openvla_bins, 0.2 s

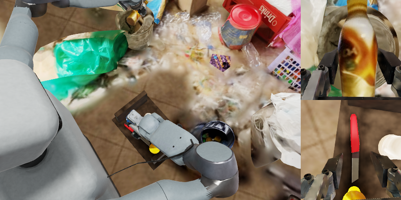R -62 143 1257, -22 15 96, 61 -75 26, 42. L -57 -444 1318, 6 -9 99, 78 63 0, 51. Camera 1371, 0 -33 -95

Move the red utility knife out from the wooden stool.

120 134 158 128 128 128 106 123 132 157 128 128 128 84
